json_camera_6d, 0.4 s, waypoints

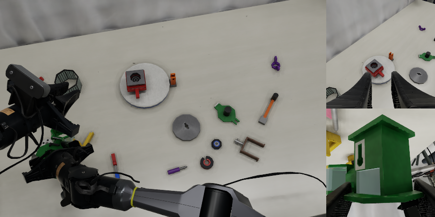R -275 110 885, -57 -21 80, -80 36 -48, 67. L -188 -33 722, 51 -43 75, 81 53 -25, 22. Camera 986, 0 -42 -91
{"right": {"position": [-0.275, 0.110, 0.885], "rotation": [0.184, 0.910, 0.371, -0.803, 0.357, -0.477], "gripper": 0.067}, "left": {"position": [-0.188, -0.033, 0.722], "rotation": [0.290, -0.730, -0.619, 0.811, 0.530, -0.245], "gripper": 0.022}}

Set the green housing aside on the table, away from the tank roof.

{"right": {"position": [-0.309, 0.226, 0.862], "rotation": [0.400, 0.814, 0.421, -0.633, 0.577, -0.516], "gripper": 0.026}, "left": {"position": [-0.188, -0.033, 0.722], "rotation": [0.290, -0.729, -0.620, 0.811, 0.531, -0.245], "gripper": 0.023}}
